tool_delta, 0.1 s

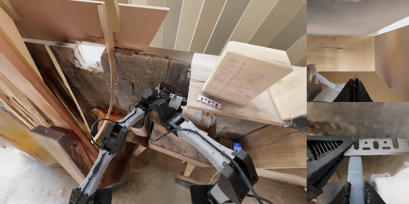R 130 612 338, 34 53 78, 92 -3 -39, 15. L 144 645 421, 98 -5 19, -5 -100 1, 4. Camera 785, 1 87 50, 100 -1 0

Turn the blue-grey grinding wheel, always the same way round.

R472510459498493499499 L500497499500500500496
